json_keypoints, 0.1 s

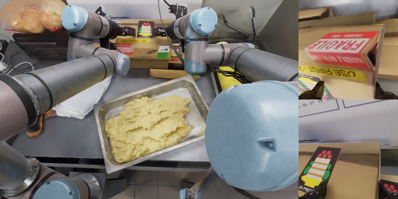R 684 -26 229, 60 37 -71, 23 -93 -28, 88. L 684 151 230, 59 -37 -71, 25 93 -28, 86. Camera 81 2 769, 43 4 -90, 4 -100 -3
{"right": {"points": [611.9, -70.1, 314.2, 671.5, 23.8, 244.1, 696.1, -76.3, 213.4]}, "left": {"points": [612.4, 195.6, 315.8, 696.8, 200.4, 215.4, 670.8, 101.9, 244.9]}}

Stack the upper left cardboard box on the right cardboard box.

{"right": {"points": [609.2, -90.8, 315.8, 668.5, 3.8, 246.2, 693.7, -96.1, 215.2]}, "left": {"points": [610.0, 171.5, 316.4, 694.5, 175.0, 216.2, 668.0, 77.4, 246.0]}}
